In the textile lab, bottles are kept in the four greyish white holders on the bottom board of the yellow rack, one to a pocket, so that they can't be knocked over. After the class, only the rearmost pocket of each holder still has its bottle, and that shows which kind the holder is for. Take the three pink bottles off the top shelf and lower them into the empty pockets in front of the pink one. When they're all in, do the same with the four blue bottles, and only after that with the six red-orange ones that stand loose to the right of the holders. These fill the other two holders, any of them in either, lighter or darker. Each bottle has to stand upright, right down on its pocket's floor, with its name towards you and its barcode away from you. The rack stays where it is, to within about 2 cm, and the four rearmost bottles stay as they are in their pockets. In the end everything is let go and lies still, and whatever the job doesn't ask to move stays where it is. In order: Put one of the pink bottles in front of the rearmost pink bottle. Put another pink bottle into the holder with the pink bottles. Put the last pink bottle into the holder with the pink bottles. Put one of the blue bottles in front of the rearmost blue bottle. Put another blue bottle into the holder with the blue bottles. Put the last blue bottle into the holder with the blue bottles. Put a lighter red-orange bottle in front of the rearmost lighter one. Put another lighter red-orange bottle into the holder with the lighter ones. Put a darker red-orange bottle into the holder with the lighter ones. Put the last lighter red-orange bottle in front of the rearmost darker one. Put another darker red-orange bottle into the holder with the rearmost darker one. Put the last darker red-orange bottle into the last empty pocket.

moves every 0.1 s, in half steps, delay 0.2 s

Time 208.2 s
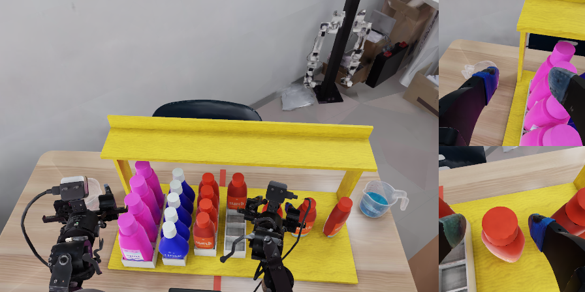C549 R536693367523549584596501473060e537672272 L429656355486531594599501515048e430664259

R504502499
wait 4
R499502499500500500460
R499502499500500500460
R500500500500500500460
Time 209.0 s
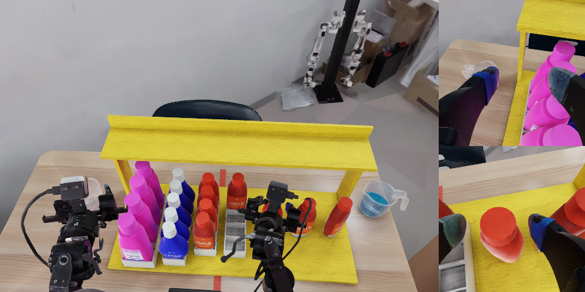C549 R537693367523549584596501473054e537672272 L429656355486531594599501515048e430664259

R500500500500500500467
R500500500500500500467
R500500500500500500467
R500490500
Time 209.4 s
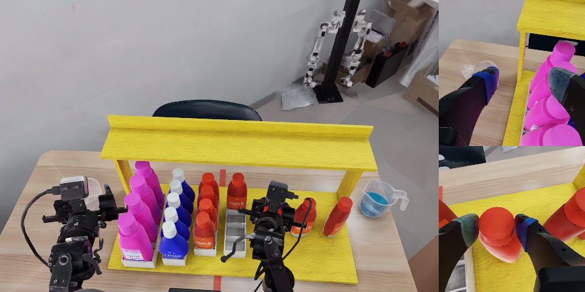C549 R537693367523549584596501473034e537672272 L429656355486531594599501515048e430664259

R500480500
R492466500500492500490
R486452499503486497490
R476432503507476496490
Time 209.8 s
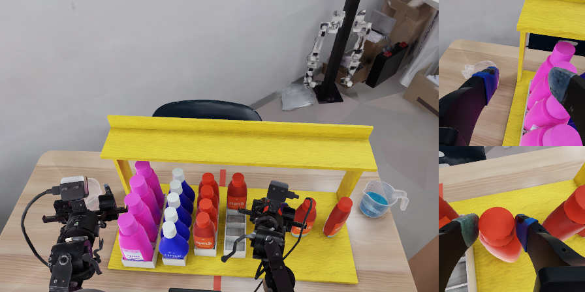C549 R536693367523551583596501473034e537672272 L429656355486531594599501515048e430664259

R465428503506470497490
R456432508507464499490
R449434512510462499490
R446454515507462499490e530490527
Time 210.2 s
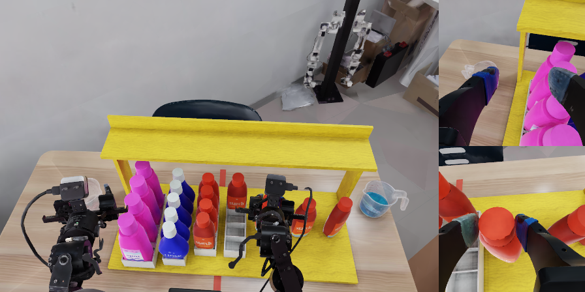C549 R531684365508553585600501490034e542671272 L429656355486531594599501515048e430664259

R443470518507462499490e526490531
R465480516506476497490
R474490516507482499490
R470494517506482500490
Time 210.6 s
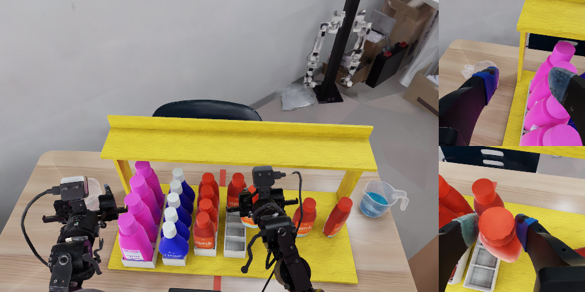C549 R521678367486551585599501516034e546670276 L429656355486531594599501515048e430664259

R467498517504480502490
R474494516506484500490
R482492516506488500490
R484494515506490500490
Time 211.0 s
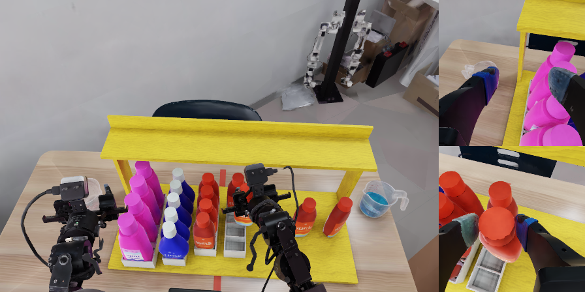C549 R516679369476551582596501528034e547669279 L429656355486531594599501515048e430664259

R485492516506490500490
R485492514506490500490
R487492515506490500490
R488492514504492502490
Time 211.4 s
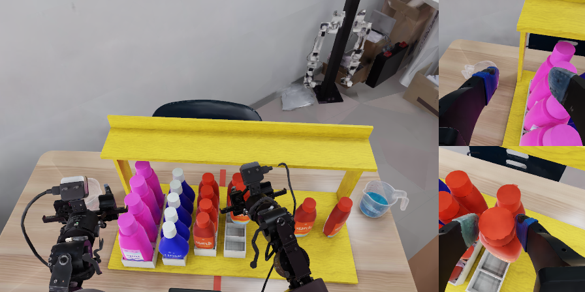C549 R513681371470551581594501534034e547669281 L429656355486531594599501515048e430664259

R491488511504496502490
R494486508506498500490
R495484507506498500490
R495486507
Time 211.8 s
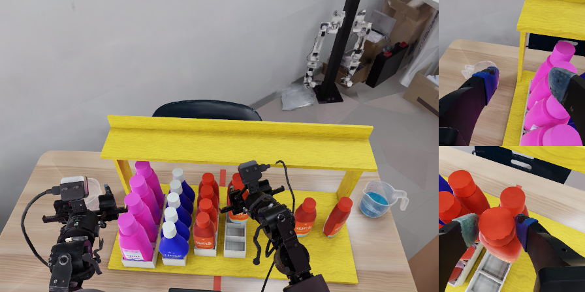C549 R512682372467551579593501538034e547668282 L429656355486531594599501515048e430664259

R495486507
R497486506
R498490504
R497492503
R499494501
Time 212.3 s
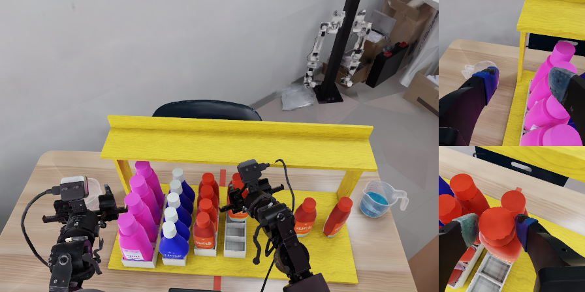C549 R512681372466550580592501538034e547668282 L429656355486531594599501515048e430664259

hold
hold
hold
hold
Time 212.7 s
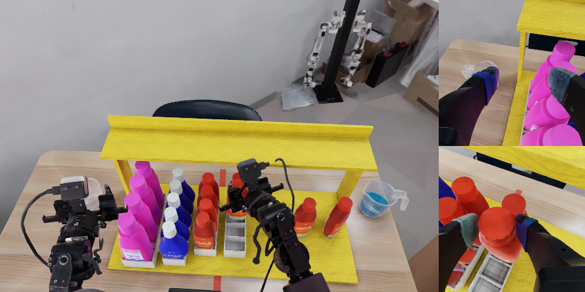C549 R512680373466550580592500539034e547668283 L429656355486531594599501515048e430664259

R497504500
R493508498501500501490
R494518497
R499528496
R500536494
R497536494
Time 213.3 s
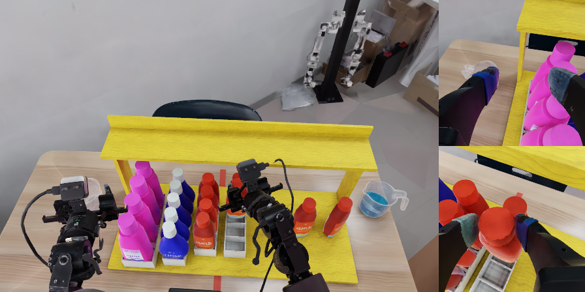C549 R511681373466548581592500539034e547668282 L429656355486531594599501515048e430664259

R499530496
R499528496
R497524497
R497524497
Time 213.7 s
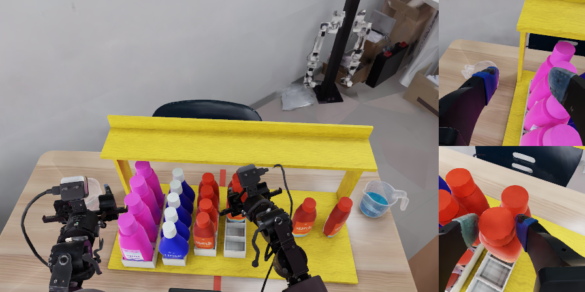C549 R511685373466548581592501539034e547668281 L429656355486531594599501515048e430664259

R497524497
R499526496
R499520496
R497514494
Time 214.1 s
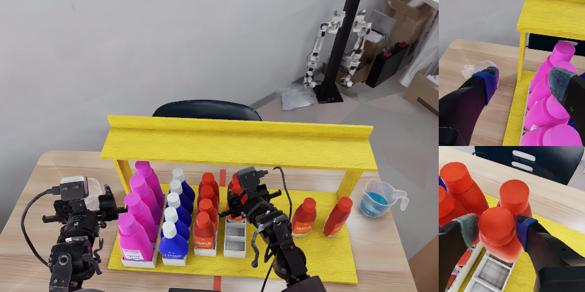C549 R511688373466548581592501539034e546669281 L429656355486531594599501515048e430664259

R497508497
R496506496
R497506494
R499506496
R499506496
hold
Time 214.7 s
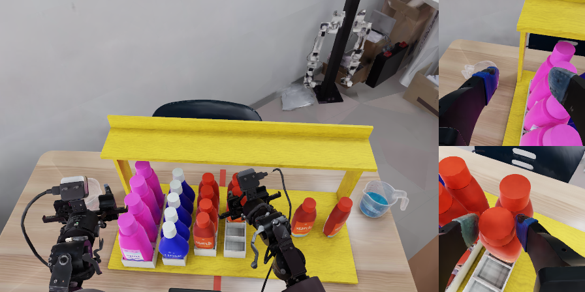C549 R511690373466548581592501539034e546669281 L429656355486531594599501515048e430664259

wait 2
R500502500500500500527
R500500500500500500527
R500502500500500500523
R501506499497500500506
R501506499
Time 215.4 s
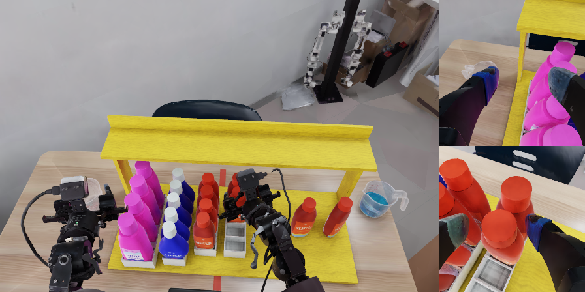C549 R511689373465547581592501539057e546669281 L429656355486531594599501515048e430664259

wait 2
R516492485
R531480471500498500500
R548474464501496499500
R557478461
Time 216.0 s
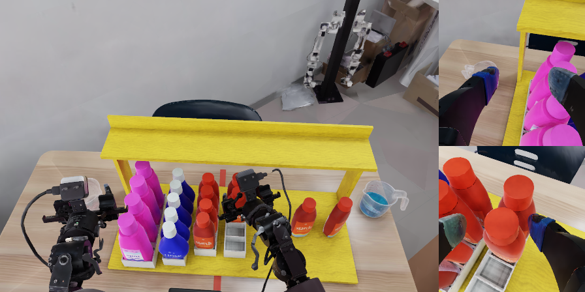C549 R511688372464548580592501540060e547669280 L429656355486531594599501515048e430664259

R562482464499500499500
R565484467496500498500
R570490473
R574492477497500497500
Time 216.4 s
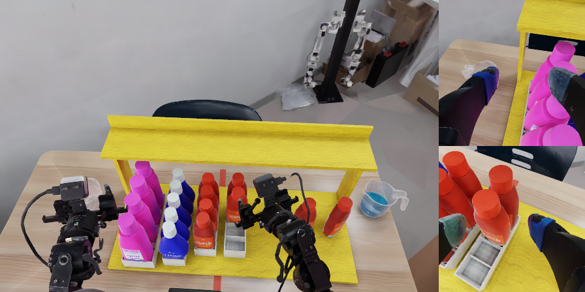C549 R520684365463548580591501542060e554668273 L429656355486531594599501515048e430664259

R576496479496500496500
R576494485496502496500
R574498486496502496500
R576500487494502497500
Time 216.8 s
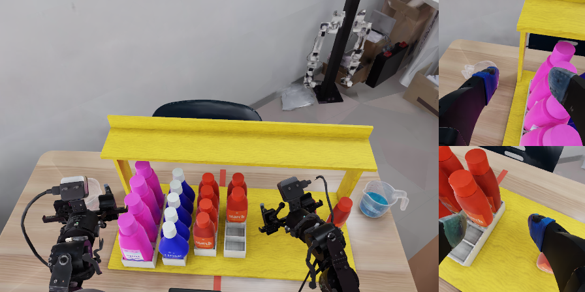C549 R535682360463550578590501543060e563663268 L429656355486531594599501515048e430664259

R578504488494504497500
R580502489494504497500
R577502489494502497500
R578502490493502495500
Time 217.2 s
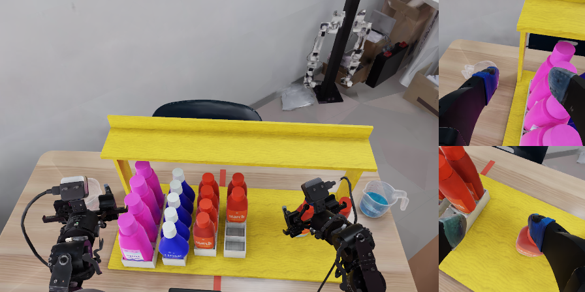C549 R546681358464553577590500543060e568660265 L429656355486531594599501515048e430664259

R577502492494504497500
R578502493494504497500e537458499
R577504495494504497500e537454501
R577506492493502493500
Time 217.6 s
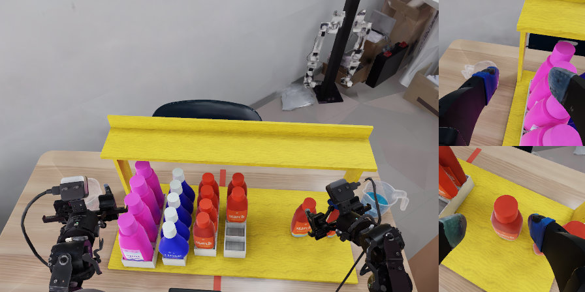C549 R560682356465557574591500542060e573655264 L429656355486531594599501515048e430664259

R545504496
R541498500499502499500
R540496502497500500500e519470509
R547498500e524464511
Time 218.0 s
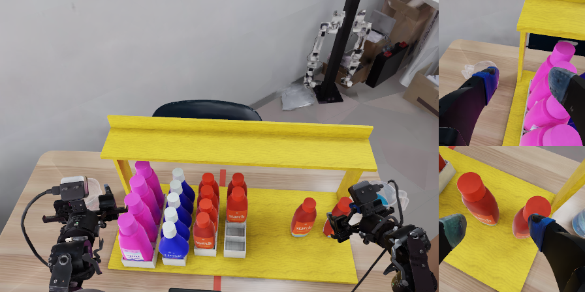C549 R574683355468561572591500541060e579648265 L429656355486531594599501515048e430664259

R531498501
R525498501
R523498501499502499500
R524498502e512478508
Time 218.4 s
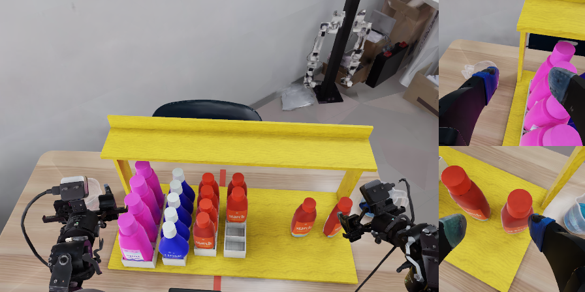C549 R580684355468562571591501541060e582644267 L429656355486531594599501515048e430664259

R518496502e512474508
R520498501
R518498502
R518498502499500499500
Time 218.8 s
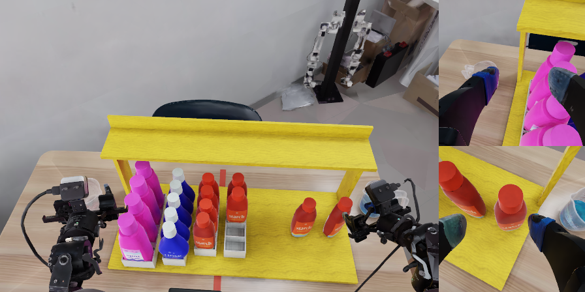C549 R583684354468563571592500540060e583641268 L429656355486531594599501515048e430664259

R515498502e507484507
R510496502e507484505
R507496502
R504494504
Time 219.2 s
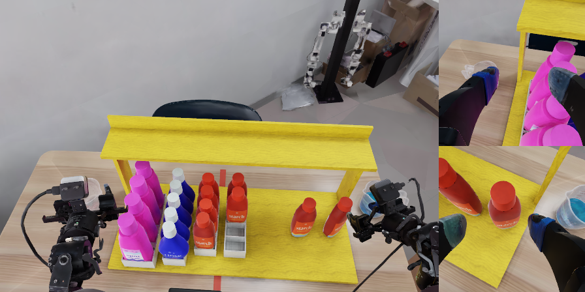C549 R586684354468564570591501541060e583640269 L429656355486531594599501515048e430664259

R501496501
hold
hold
hold
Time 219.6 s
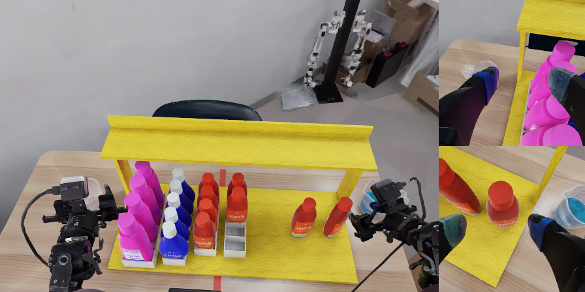C549 R587684355469564570591500540060e584639269 L429656355486531594599501515048e430664259

hold
R494516517
R487530531
R482530533
R483522529
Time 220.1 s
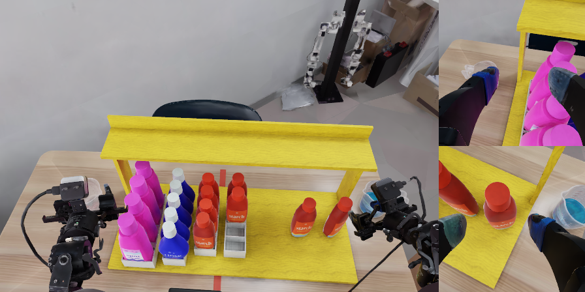C549 R587685356470564571592499540060e583640271 L429656355486531594599501515048e430664259

R488518525e493504525
R488516522e496498522
R492514515
R495510515
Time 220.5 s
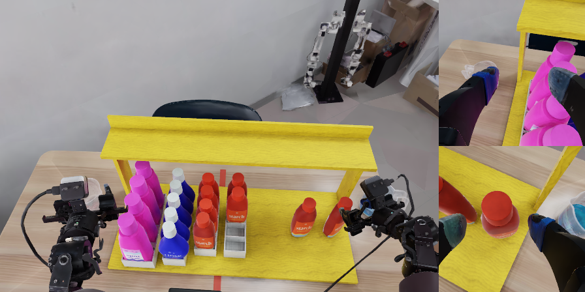C549 R584690361469564571592500540060e580644276 L429656355486531594599501515048e430664259

R492510515
R491510514
R491508514
R493508510e501492513
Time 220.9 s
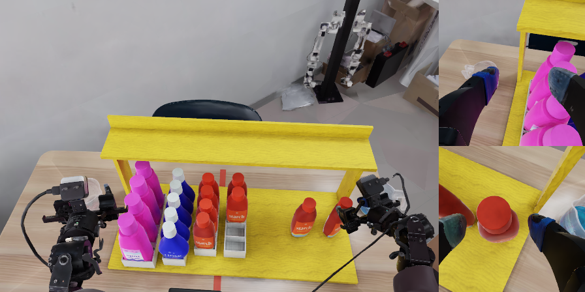C549 R584692364470564571592500539060e579645280 L429656355486531594599501515048e430664259

R495504507e504490507
hold
R504496502
hold
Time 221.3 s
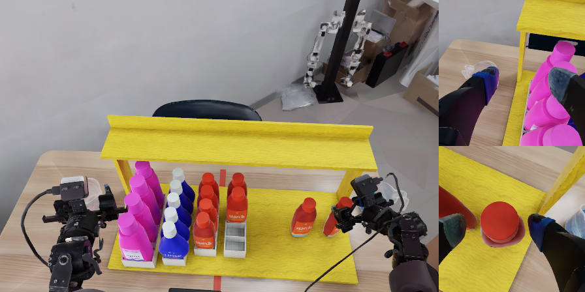C549 R582694365469564570591501540060e579644282 L429656355486531594599501515048e430664259

hold
hold
hold
R499500501500500500460
R499500501500500500460
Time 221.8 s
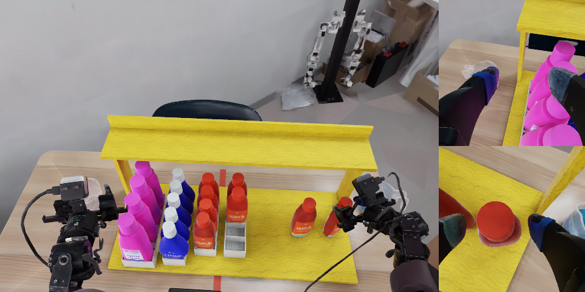C549 R582694365469564570592500540060e579644282 L429656355486531594599501515048e430664259

R499500501500500500460
R500500500500500500468
R500500500500500500468
R499500501500500500468
